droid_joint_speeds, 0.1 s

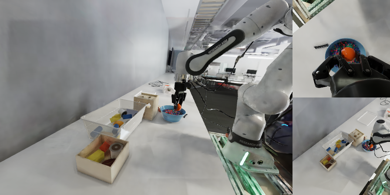R joints -7 -26 -16 -158 -9 132 17, 331 -135 102, -2 1 -100, 52 85 0, 49. Camera 358 622 366, 24 -93 -28, -96 -27 8

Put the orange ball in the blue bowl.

[0.00, 0.07, -0.01, -0.03, 0.00, 0.10, 0.00, 0.91]
